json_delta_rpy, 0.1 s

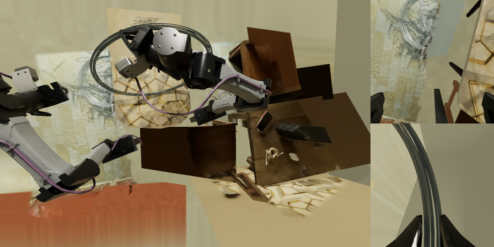R 274 6 488, 81 56 -20, 11 19 97, 16. L 275 351 297, 43 -2 -90, -1 -100 2, 90. Camera -9 -9 875, -1 -14 -99, -36 -92 13

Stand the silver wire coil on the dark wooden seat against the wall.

{"right": {"position": {"x": -0.8, "y": -0.6, "z": -1.4}, "rotation": {"roll": -0.7, "pitch": 0.7, "yaw": 0.9}, "grip": 0.00}}
